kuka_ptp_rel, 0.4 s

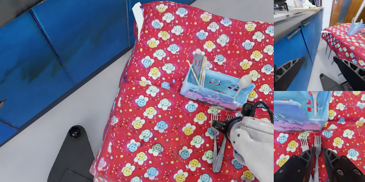R joints 15 -32 -51 -105 129 18 -34, 421 -273 38, 34 2 -94, 4 -100 0, 21. L joints 130 -76 -150 -123 -9 28 -70, 257 404 158, 77 -30 -56, -37 -93 -1, 82. Camera 158 -62 950, 29 11 -95, 34 -94 0

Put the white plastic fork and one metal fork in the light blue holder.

R: PTP_REL {A1 -1.05, A2 -0.70, A3 0.07, A4 0.08, A5 0.73, A6 -1.75, A7 -0.66}
R: GRIP(36.5)
